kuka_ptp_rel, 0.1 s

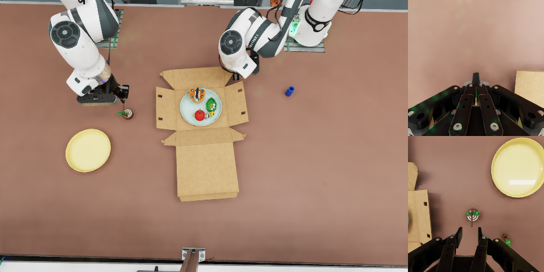R joints 4 3 21 -141 -1 144 24, 431 -315 131, 0 0 -100, 6 -100 0, 36. L joints -69 20 16 -131 -20 126 -130, 224 163 48, -36 18 -91, 93 6 -36, 1. Camera 838 29 927, -32 -1 -95, -2 100 0

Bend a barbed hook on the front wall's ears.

R: GRIP(35.5)
L: PTP_REL {A1 0.01, A2 -0.03, A3 -0.02, A4 -0.05, A5 -0.01, A6 0.06, A7 0.01}
L: GRIP(0.9)
